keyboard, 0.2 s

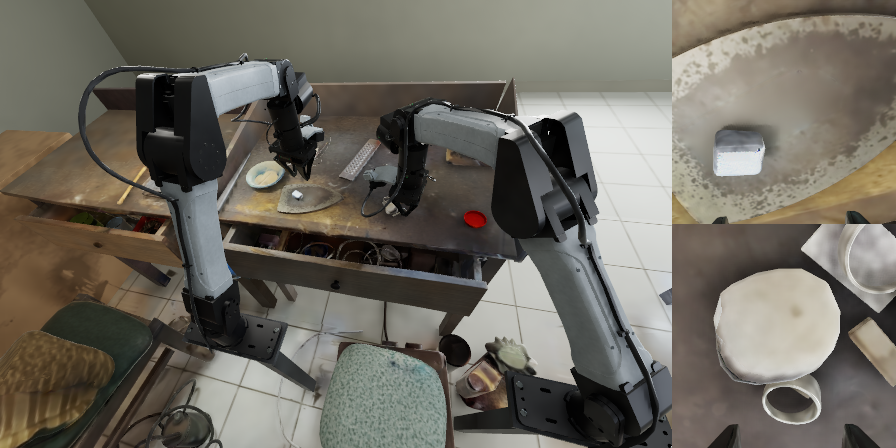R 115 530 451, 0 100 -1, 44 1 90, 33. L -150 460 534, -1 100 -1, 88 0 -47, 38. Camera 559, -10 79 61, 99 12 0

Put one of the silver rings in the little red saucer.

R> a1 f6 w3 x1
